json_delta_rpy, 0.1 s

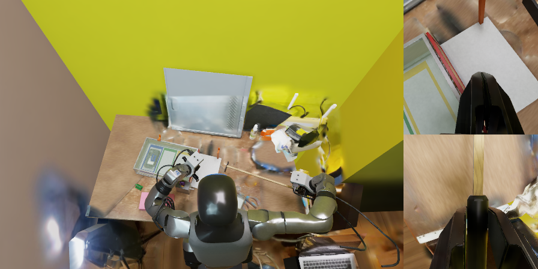R 161 -371 110, 9 22 -97, 90 -43 -1, 18. L 294 69 101, 45 -48 -75, -76 -65 -4, 0. Camera -143 41 1156, 50 1 -87, -3 -100 -2

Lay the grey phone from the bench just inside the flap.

{"right": {"grip": 0.00}, "left": {"position": {"x": -3.1, "y": -4.3, "z": -0.7}, "rotation": {"roll": 0.5, "pitch": -0.6, "yaw": -2.5}}}
